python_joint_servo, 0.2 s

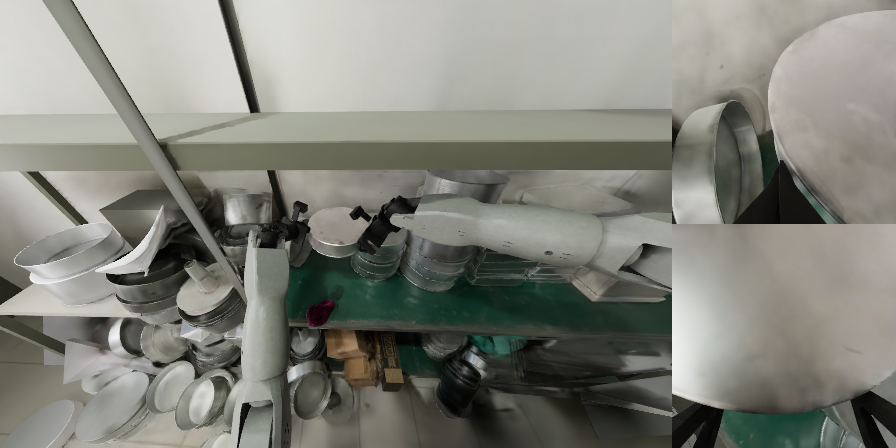R joints -90 -43 97 101 -84 -54 -9, 658 -46 282, 43 29 -85, 79 -57 20, 89. L joints 22 -1 6 -102 -40 48 59, 724 179 288, 79 -38 -48, -49 -86 -14, 0. Torso joints -310. Base. Camera 153 62 730, 80 0 -60, -1 -100 -1
right.servo_j([-1.570, -0.748, 1.700, 1.760, -1.468, -0.943, -0.156])
right.gripper.move(0.089)
left.servo_j([0.389, -0.016, 0.099, -1.773, -0.695, 0.833, 1.028])
left.gripper.move(0.000)
torso.move(-0.310)
base.move(0.000, 0.000, 0.000)

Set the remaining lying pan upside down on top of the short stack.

right.servo_j([-1.548, -0.781, 1.683, 1.770, -1.509, -0.924, -0.224])
left.servo_j([0.442, -0.013, 0.076, -1.691, -0.674, 0.797, 1.053])
